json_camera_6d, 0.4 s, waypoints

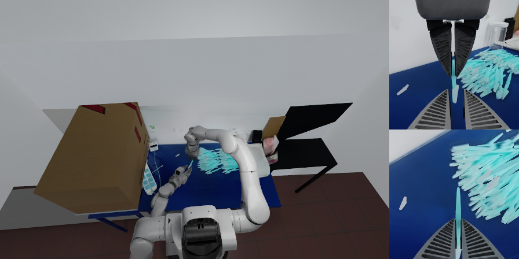R -14 235 1359, 1 61 79, 90 34 -27, 9. L -43 290 1324, 42 -29 86, 88 37 -31, 25. Camera 1303, -1 -62 -79
{"right": {"position": [-0.014, 0.235, 1.359], "rotation": [0.431, -0.716, 0.550, 0.902, 0.337, -0.269], "gripper": 0.009}, "left": {"position": [-0.043, 0.290, 1.324], "rotation": [0.229, -0.881, -0.414, 0.876, 0.372, -0.307], "gripper": 0.025}}

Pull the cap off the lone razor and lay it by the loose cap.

{"right": {"position": [-0.014, 0.235, 1.359], "rotation": [0.429, -0.717, 0.550, 0.903, 0.335, -0.268], "gripper": 0.005}, "left": {"position": [-0.042, 0.287, 1.327], "rotation": [0.234, -0.877, -0.419, 0.873, 0.380, -0.307], "gripper": 0.014}}
